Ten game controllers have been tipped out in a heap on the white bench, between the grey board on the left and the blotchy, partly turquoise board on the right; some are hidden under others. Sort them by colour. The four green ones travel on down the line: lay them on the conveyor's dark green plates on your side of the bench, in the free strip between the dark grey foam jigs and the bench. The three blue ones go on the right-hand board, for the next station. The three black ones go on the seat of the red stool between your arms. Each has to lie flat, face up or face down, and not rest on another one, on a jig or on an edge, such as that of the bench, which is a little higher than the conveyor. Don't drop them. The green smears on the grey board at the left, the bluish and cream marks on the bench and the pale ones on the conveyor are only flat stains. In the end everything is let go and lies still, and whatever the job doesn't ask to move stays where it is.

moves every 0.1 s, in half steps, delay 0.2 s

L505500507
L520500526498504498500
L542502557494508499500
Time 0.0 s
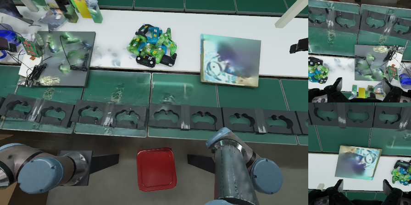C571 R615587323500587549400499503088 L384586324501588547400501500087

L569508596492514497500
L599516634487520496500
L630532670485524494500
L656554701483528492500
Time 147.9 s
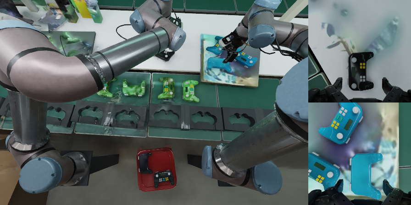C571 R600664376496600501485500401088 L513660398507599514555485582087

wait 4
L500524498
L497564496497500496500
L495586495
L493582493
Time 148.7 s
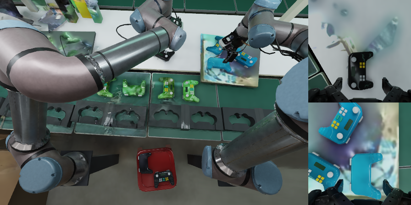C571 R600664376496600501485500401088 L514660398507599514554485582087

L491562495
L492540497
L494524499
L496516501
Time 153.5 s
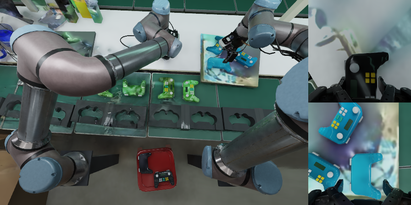C571 R600664376496600501485500401088 L513680398507600505554492584072

L503466504
L502476502
L502484502
L502486502
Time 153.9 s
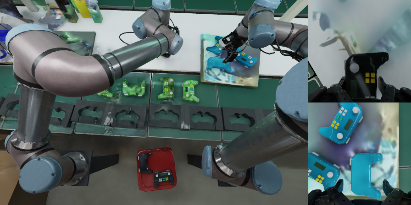C571 R600664376496600501485500401088 L513676398507600505554492584072

L502490502
L502492502
L502496502
hold
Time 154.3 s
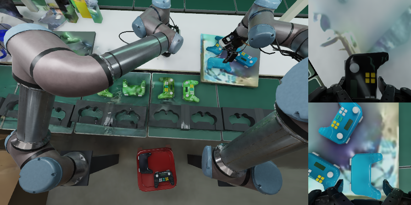C571 R600664376496600501485500401088 L513674398507600505554492583072

hold
hold
hold
L498504500
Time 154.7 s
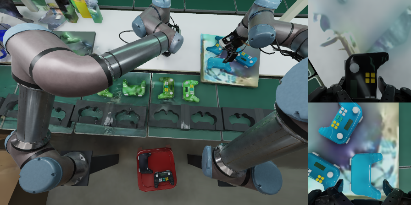C571 R600664376496600501485500401088 L514674399508600505554491583072

L498504500
L498504500
L498504500
hold
L498496498504500501490
L496478497514500500490
L495468495520502501490
L499464494518502500490
L499472496514502500490
L501482496508500499490
L502488498
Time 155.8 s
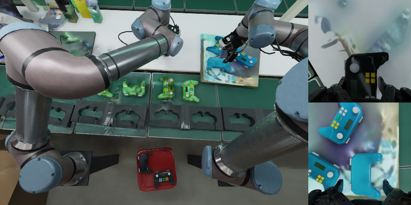C571 R600664376496600501485500401088 L513672398507599511555487583072

L502490498
L502492498
L502494498
L502496500
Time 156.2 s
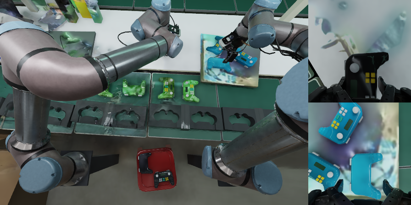C571 R600664376496600501485500401088 L513671398507599514555485582072

hold
hold
hold
hold
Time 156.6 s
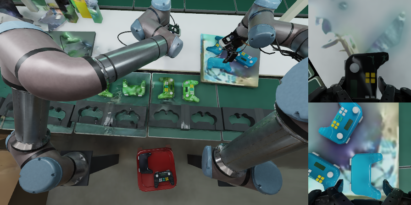C571 R600664376496600501485500401088 L513670398508599514555484582072

L500512502
L502524502
L503536504
L503548504
L500546502
L498548502
L498548502
L498552502
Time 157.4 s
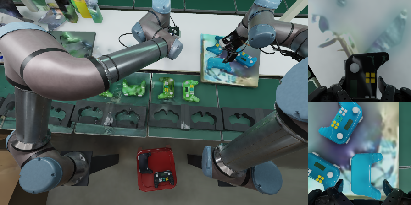C571 R600664376496600501485500401088 L514674398508599514555484582072

L498544502
L498546502
L496548503
L496544501
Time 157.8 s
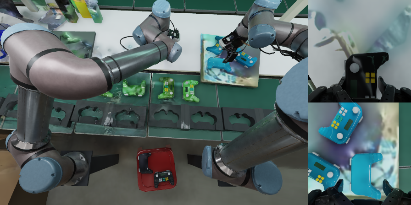C571 R600664376496600501485500401088 L514678399508599514555484582072

L496534501
L496524501
L496516501
L496512501
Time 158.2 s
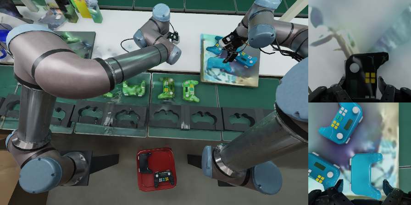C571 R600664376496600501485500401088 L514682399508599514555484582072

L496510499498500502516
L496508499498500502516
L496506499498500502516
L498504500500500500516
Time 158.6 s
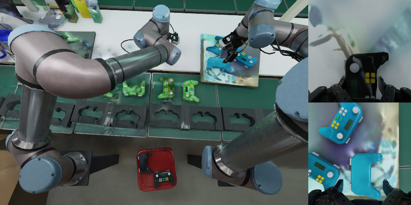C571 R600664376496600501485500401088 L514684399508599514555484582072

L498500502500500500516
hold
hold
hold
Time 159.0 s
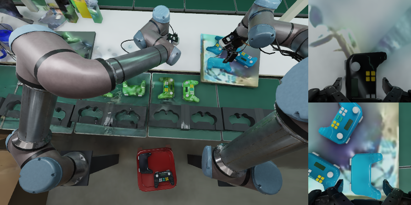C571 R600664376496600501485500401088 L513685399507599513555485582088

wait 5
L500486498
L499476496
L499464496
L499452496
L499448494
L499454496
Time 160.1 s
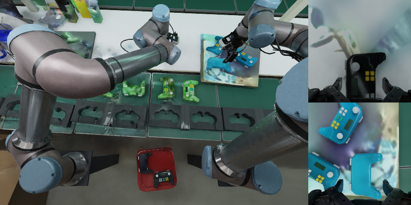C571 R600664376496600501485500401088 L513683399507599513555485582088

L499454496
L501454496
L501450496
L501448496
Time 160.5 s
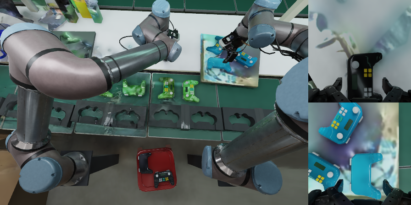C571 R600664376496600501485500401088 L513677398507599513555485582088

L501446496
L501450496
L502450498
L502450498
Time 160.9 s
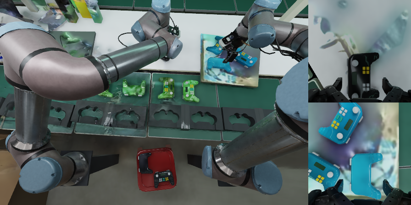C571 R600664376496600501485500401088 L513672398507599513555485582088

L502448498
L502448498
L502446498
L502454498
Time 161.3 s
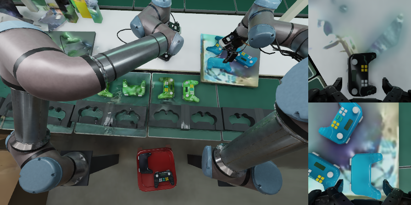C571 R600664376496600501485500401088 L513666398507599513555485582088

L504466497
L504476497
L504486497
L502490498
